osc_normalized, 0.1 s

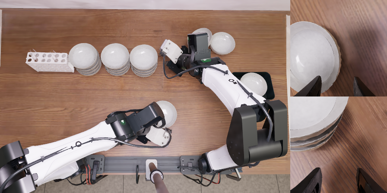R 417 -106 108, 48 45 -75, 83 -51 22, 39. L 143 -39 86, 12 -42 -90, -88 38 -29, 37. Camera 59 -4 785, 28 -1 -96, 1 -100 1

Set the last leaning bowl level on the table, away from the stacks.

[0.034, -0.039, 0.014, -0.112, 0.023, 0.000, 0.22, 0.000, 0.000, 0.000, 0.000, 0.000, 0.000, 0.22]
